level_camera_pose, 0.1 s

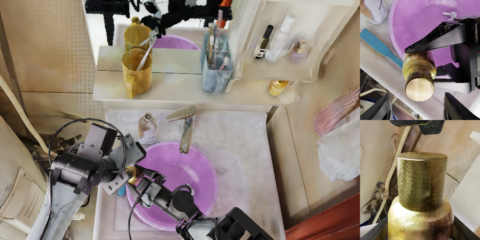R -65 895 330, -82 -5 57, 54 -41 73, 51. L -88 813 307, 30 90 33, 64 6 -76, 48. Camera 1058, 7 86 50, 100 -9 0
R484724333418495557554459573051 L478703327530590533564506424048

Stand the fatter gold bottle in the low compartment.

R502720336432490573573483566039 L483709325539586533559505419049
